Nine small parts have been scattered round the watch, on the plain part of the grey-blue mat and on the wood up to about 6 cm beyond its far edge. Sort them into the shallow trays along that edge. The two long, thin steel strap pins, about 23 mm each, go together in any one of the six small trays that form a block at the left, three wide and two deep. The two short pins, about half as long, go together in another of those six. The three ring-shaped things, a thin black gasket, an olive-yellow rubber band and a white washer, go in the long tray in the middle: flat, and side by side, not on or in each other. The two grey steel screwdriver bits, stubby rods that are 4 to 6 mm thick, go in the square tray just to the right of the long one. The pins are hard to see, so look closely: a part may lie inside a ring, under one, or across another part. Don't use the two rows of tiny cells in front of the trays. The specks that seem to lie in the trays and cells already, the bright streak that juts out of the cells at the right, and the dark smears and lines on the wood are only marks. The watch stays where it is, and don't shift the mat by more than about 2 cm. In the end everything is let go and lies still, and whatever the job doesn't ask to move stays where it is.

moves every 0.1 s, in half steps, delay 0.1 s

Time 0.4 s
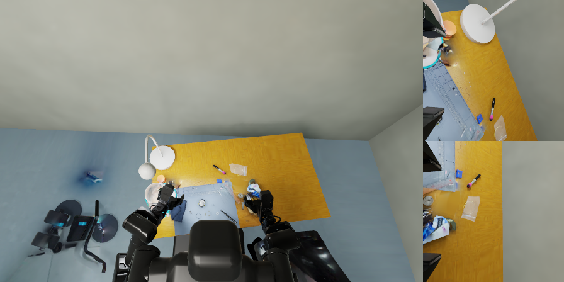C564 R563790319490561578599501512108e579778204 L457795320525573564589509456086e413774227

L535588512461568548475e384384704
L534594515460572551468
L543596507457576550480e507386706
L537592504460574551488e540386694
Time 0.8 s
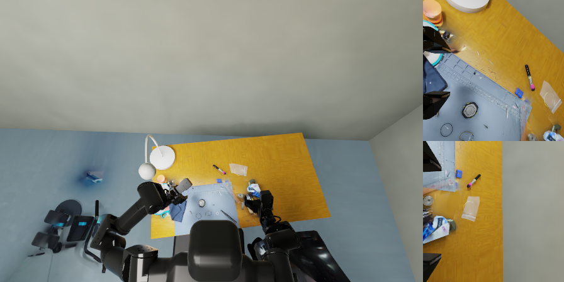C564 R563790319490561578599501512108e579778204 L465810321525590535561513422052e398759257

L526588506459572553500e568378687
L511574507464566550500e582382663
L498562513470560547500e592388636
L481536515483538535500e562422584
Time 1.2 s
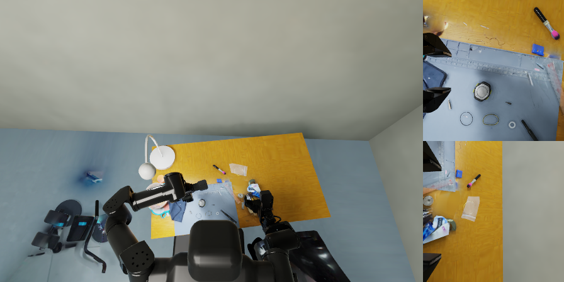C564 R563790319490561578599501512108e579778204 L475825320509600502519500402045e407743284

L477512516497514518500e526464533
L488502507
hold
hold
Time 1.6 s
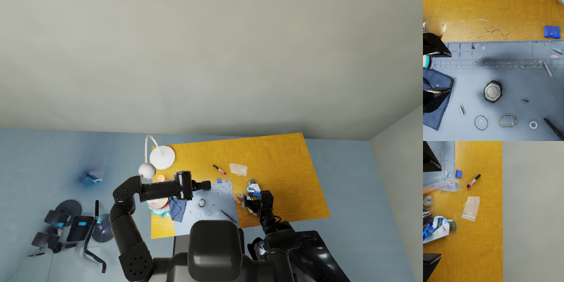C564 R563790319490561578599501512108e579778204 L472826322501600500513500401045e413737291

L508510482
L517520465
L536536431498502501507
L546546411500502500507
L554554398496502498507
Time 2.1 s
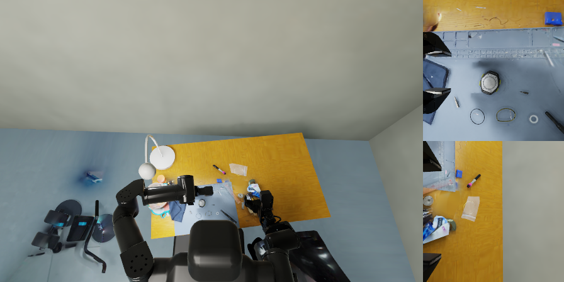C564 R563790319490561578599501512108e579778204 L477832312499600502513502401051e416745289

L554554398e533562474
L542540421
L528530447
L513514474
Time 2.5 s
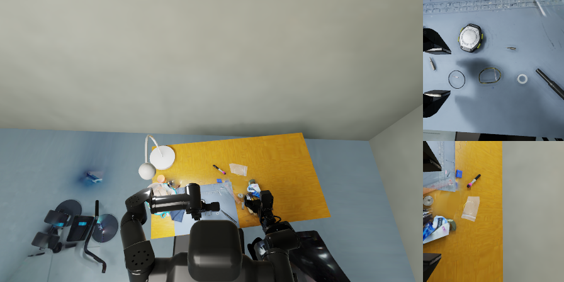C564 R563790319490561578599501512108e579778204 L485841296500600501513501401054e421755284

L506504490
hold
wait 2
L504510502500500500492
L506522503500500500492
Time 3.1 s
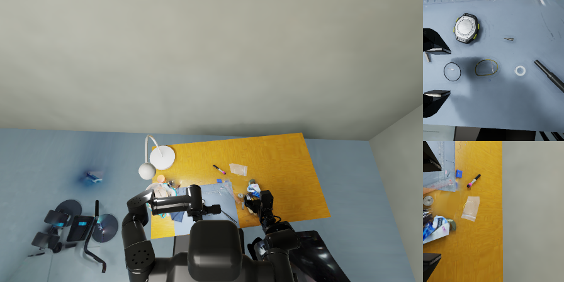C564 R563790319490561578599501512108e579778204 L486842295501600500513500401052e422756284

L502526499500500500491
L499522498500500500495e504482516
L498516497e503476521
L492512507
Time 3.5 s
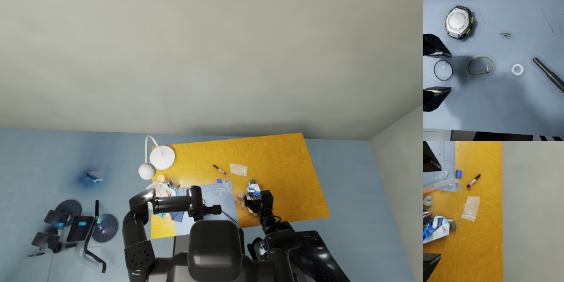C564 R563790319490561578599501512108e579778204 L487846295501600500513500401043e423755285

L497508502
L499508498
L499506498e505486513
L499506498e504486511
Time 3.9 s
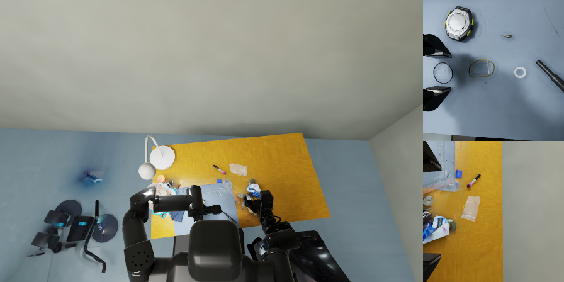C564 R563790319490561578599501512108e579778204 L486847295501600500513500401043e424753287

L499506498
L499506498
L499506498
L499506498
L499506498
L499506498
L499502498
L499498498
L499498498500500500483
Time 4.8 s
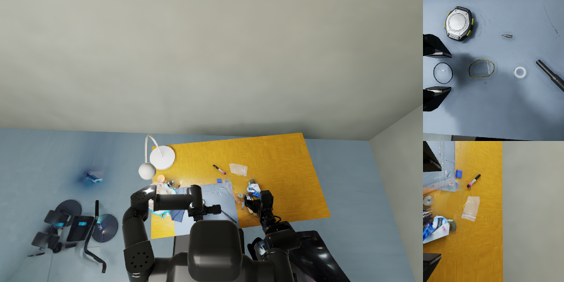C564 R563790319490561578599501512108e579778204 L486847295501600501513500401043e424751288

L499500498500500500483e502490508
L499500498500500500489e502490508
hold
L498502497
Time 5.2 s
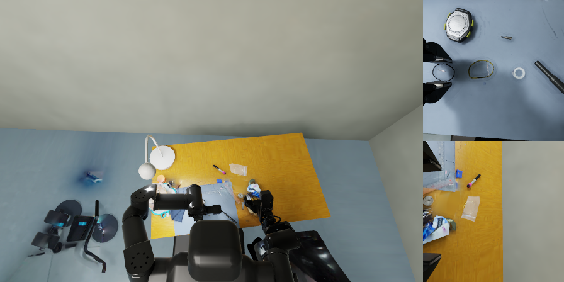C564 R563790319490561578599501512108e579778204 L486847295501600501513501401027e424751289

L498502497
L498502497
L498492497
L498484497
L505474518500484500500
L509468536502466499500e501484509
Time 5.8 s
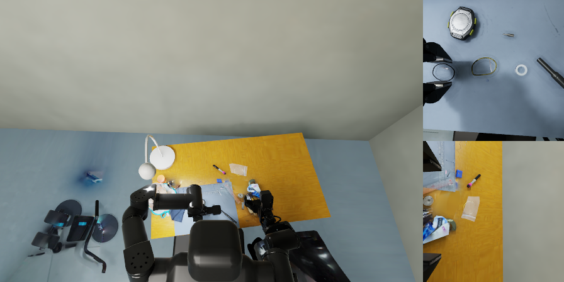C564 R563790319490561578599501512108e579778204 L486844295499600500516500401027e424750289

L514474573501448497500e509482516
L512482606503438501500
L518488632504428500500
L522494639503422498500
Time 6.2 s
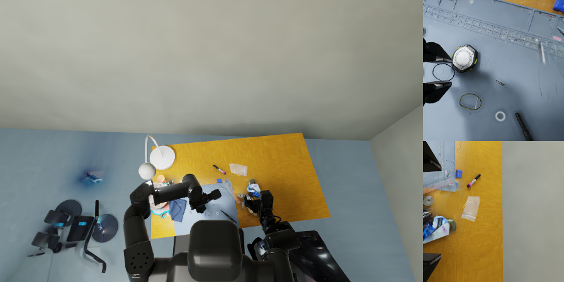C564 R563790319490561578599501512108e579778204 L489841312500600500555500417027e428749291

L518502632503424501500
L515506618503432501500
L510512586503444501500
L505520562503454501500
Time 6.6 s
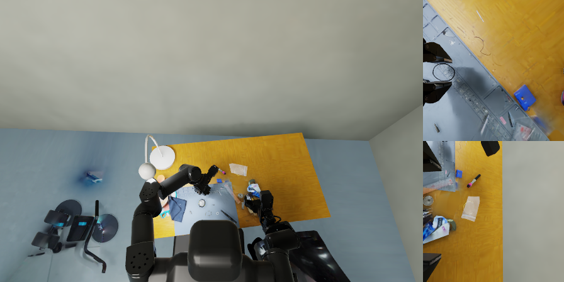C564 R563790319490561578599501512108e579778204 L492843334500600501587500452027e439750293

L503518530500474500500
L502512512500490500500
L502502508
L501498506
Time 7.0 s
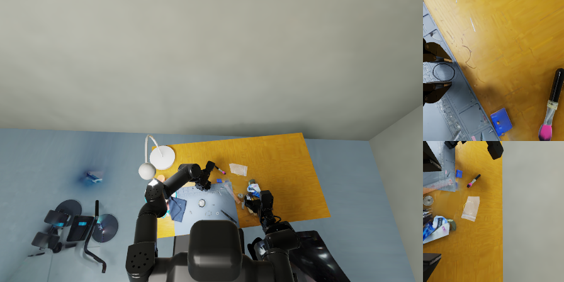C564 R563790319490561578599501512108e579778204 L492846337500600500592500461027e443750294

L500496507
L500496507
L500496507
L500496507
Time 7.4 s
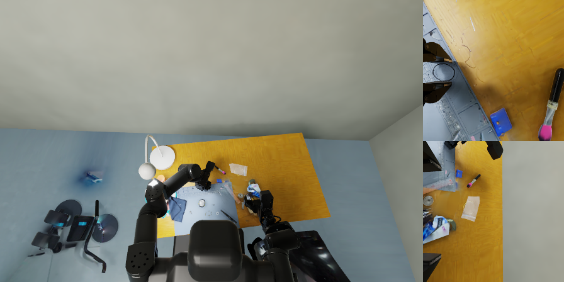C564 R563790319490561578599501512108e579778204 L492846337500600500592500462027e443750294

L500498504
hold
hold
hold
L500498500500500500512
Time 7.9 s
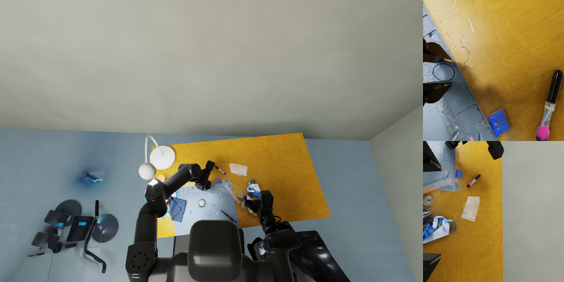C564 R563790319490561578599501512108e579778204 L492846338500600501592500462027e443750294

L500498500500500500512
L500490500500500500508
L500482500
L504476486500494500500
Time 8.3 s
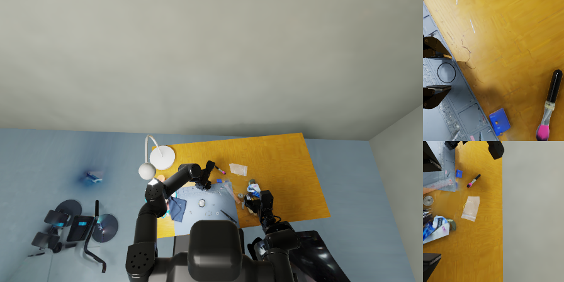C564 R563790319490561578599501512108e579778204 L492844337500600501592501462038e441751293

L508474470500486500500
L517486437499478498506
L524492413501474497506
L528500385498470497509
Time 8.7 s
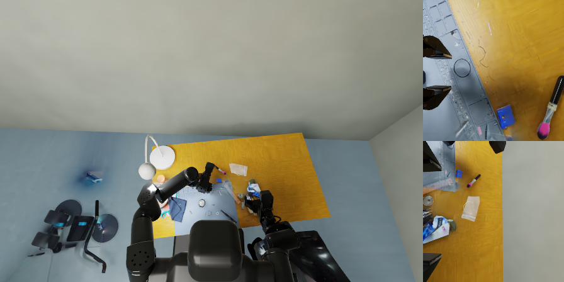C564 R563790319490561578599501512108e579778204 L494840328498600502597503477043e433757286

L533500373497468495506
L532504378497470495500
L527506390498474497500
L519512420499478498500e484524461
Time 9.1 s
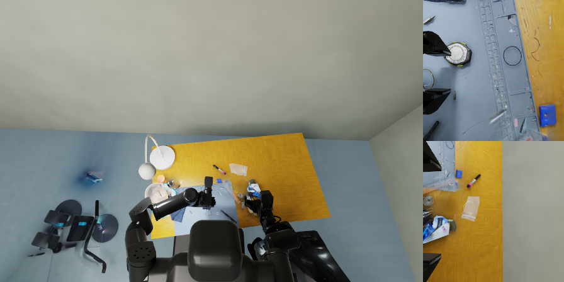C564 R563790319490561578599501512108e579778204 L499841305499600502600501500048e424767274

L513516442499482498500e492512477
L505510472500492500500
L503504485
hold
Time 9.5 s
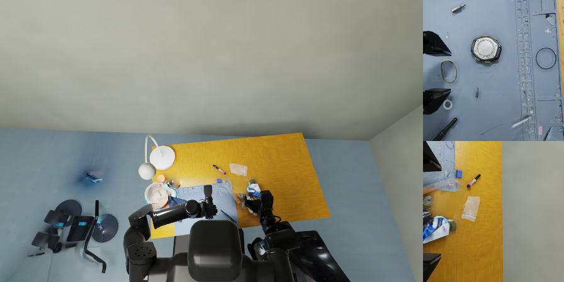C564 R563790319490561578599501512108e579778204 L501842298500600501600500508048e423770269

hold
L500510500
L500520500
L499522498
L500520496
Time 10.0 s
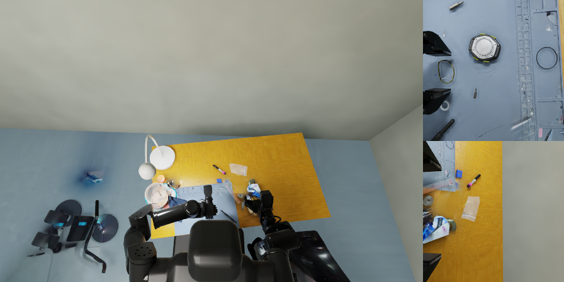C564 R563790319490561578599501512108e579778204 L501845298500600501600500508048e423770270

L501512497e501488518
L501508497e499484522
L498502504501500502485
L498500501500500500484
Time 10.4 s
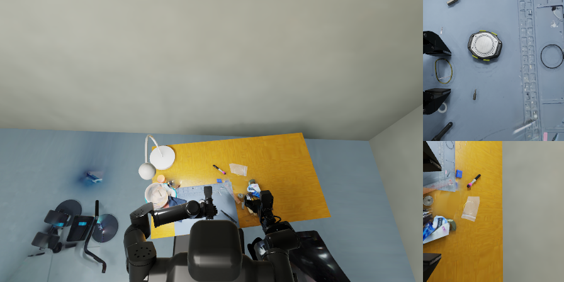C564 R563790319490561578599501512108e579778204 L501847298500600501600500508046e423768271

L498500501500500500489
hold
hold
hold
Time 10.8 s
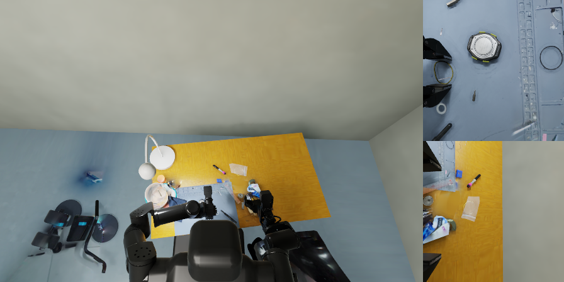C564 R563790319490561578599501512108e579778204 L501847298499600501600501508035e423768272

hold
L502492499
L502484499
L494474513500502500500
L486468531500506500500
L469472566502510499500e483454547
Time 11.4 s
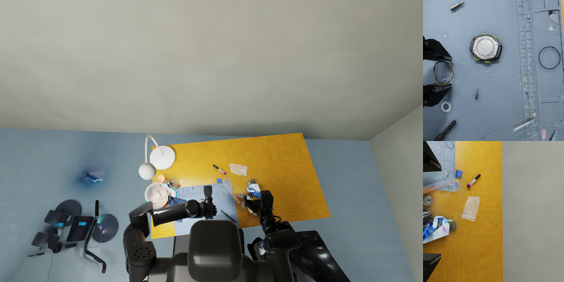C564 R563790319490561578599501512108e579778204 L500843299499600500600501505034e422765274

L455480590502510499500e485444555
L436490617504512502500
L434496626502514503500
L437502619502512503500
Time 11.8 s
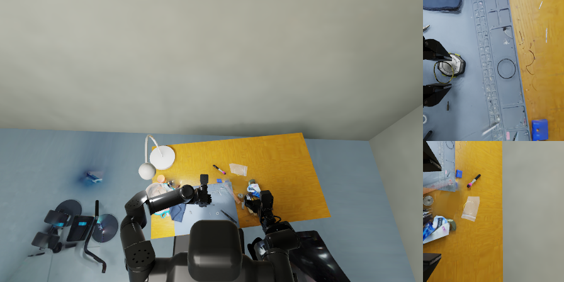C564 R563790319490561578599501512108e579778204 L490841319500600500600500495034e421756283

L446504607503510501500
L459516574501510502500
L470524552501508502500
L487522521
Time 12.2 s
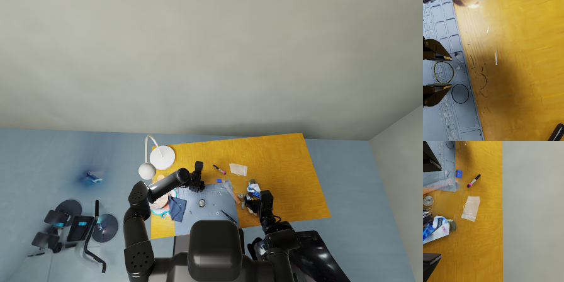C564 R563790319490561578599501512108e579778204 L482844335501600501599499487034e426750290

L492514507
L502508499
L502504499
hold
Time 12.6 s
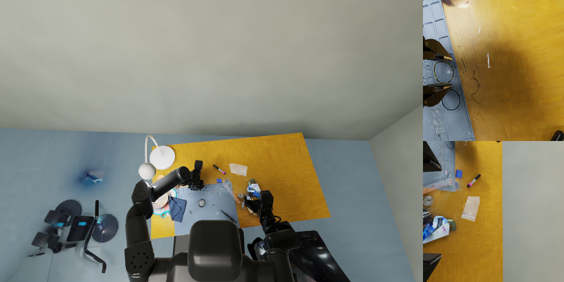C564 R563790319490561578599501512108e579778204 L481845337500600501599500487034e428750291

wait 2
L500502496
L500500493
L500500496500500500512
L499500498500498500512
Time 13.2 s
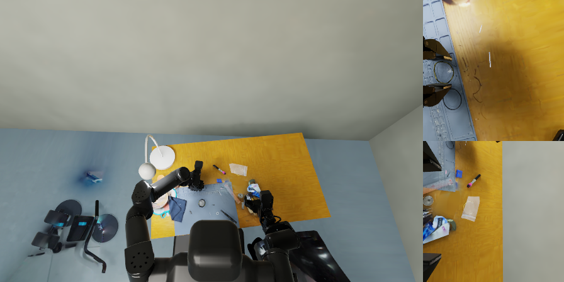C564 R563790319490561578599501512108e579778204 L481846336500600501599500487035e428750291

L498490501500498500509
L498480501
L509474488500494500496
L520472475500486500495
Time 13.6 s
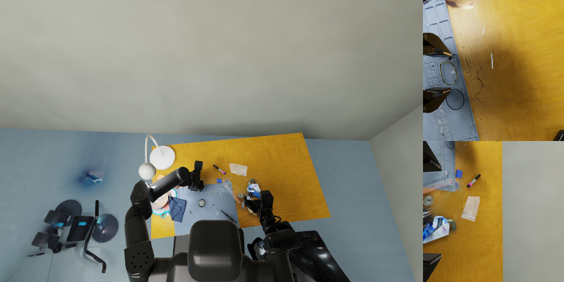C564 R563790319490561578599501512108e579778204 L481843335499600501599501489045e425751289

L538482441499480498486
L549490421501476497488
L564496394499474498479
L571498383499472498484
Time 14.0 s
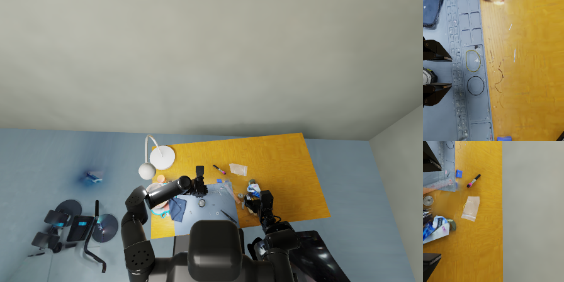C564 R563790319490561578599501512108e579778204 L490840321498600502600502507027e422757283

L567502388498474497489
L560504396498476497500
L545508426498480497500
L533514444496484498500
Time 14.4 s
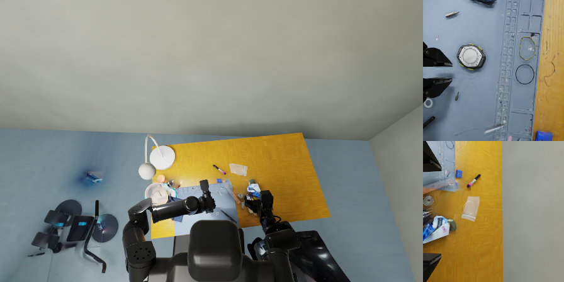C564 R563790319490561578599501512108e579778204 L502841302499600501597500525016e423766274

L512510472498490501500
L506504487e501496506
Le497492511
hold
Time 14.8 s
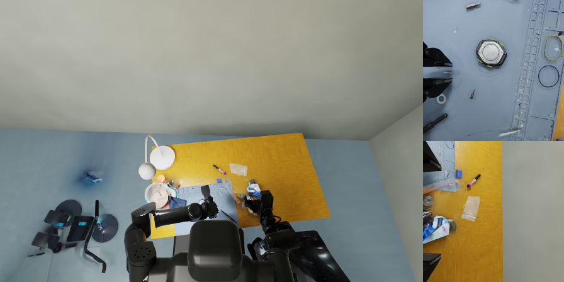C564 R563790319490561578599501512108e579778204 L503843299499600500596501529016e424768272

hold
hold
L500508500
L500516500
L499520498
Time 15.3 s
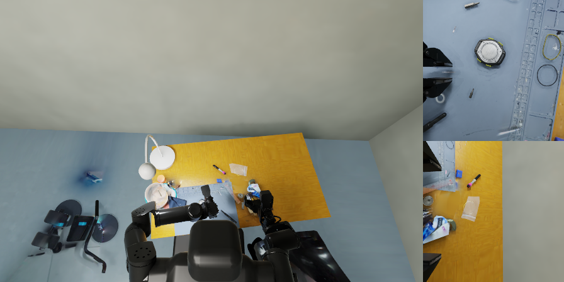C564 R563790319490561578599501512108e579778204 L503844299499600501596501529016e424767273

L499520498e502492512
L499514498e501488518
L498508504
L499504503500500500484
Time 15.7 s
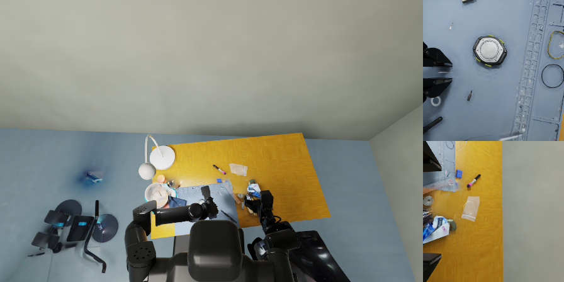C564 R563790319490561578599501512108e579778204 L503846298499600500596501529016e425767274

L499504503500500500484
L501502502502500499491
hold
hold
